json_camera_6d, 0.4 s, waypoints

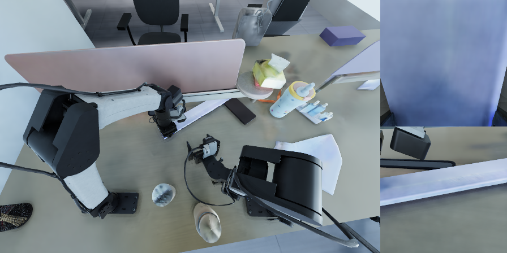R 37 63 559, -39 -73 57, 92 -31 23, 98. L -119 17 609, -9 46 88, 56 76 -34, 68. Camera 578, 1 -44 -90
{"right": {"position": [0.037, 0.063, 0.559], "rotation": [-0.006, -0.612, -0.791, 0.922, -0.310, 0.233], "gripper": 0.098}, "left": {"position": [-0.119, 0.017, 0.609], "rotation": [0.824, -0.463, 0.327, 0.560, 0.755, -0.341], "gripper": 0.068}}

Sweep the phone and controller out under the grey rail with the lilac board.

{"right": {"position": [0.037, 0.063, 0.559], "rotation": [-0.005, -0.611, -0.791, 0.921, -0.310, 0.234], "gripper": 0.098}, "left": {"position": [-0.103, 0.023, 0.611], "rotation": [0.925, -0.281, 0.255, 0.365, 0.845, -0.392], "gripper": 0.064}}
